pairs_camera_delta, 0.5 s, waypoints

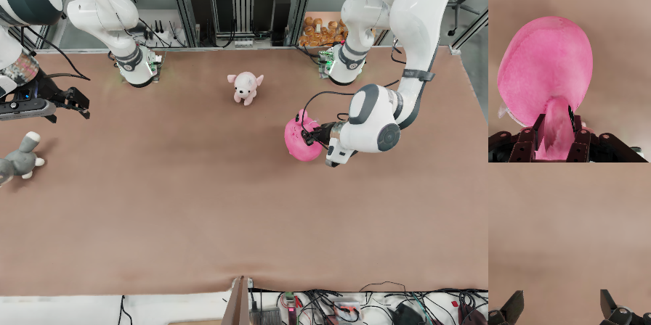R -483 -125 684, 0 39 92, -99 15 -7, 83. L 242 -113 926, -34 -16 93, -83 50 -22, 32. Camera 1056, -1 -34 -94

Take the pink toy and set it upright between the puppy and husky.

R: position x=+167 y=-71 z=+83 rotation rx=-11.8 ry=-2.0 rz=-6.4 | L: position x=-207 y=-15 z=-35 rotation rx=-0.2 ry=-5.6 rz=-19.4 grip=-32
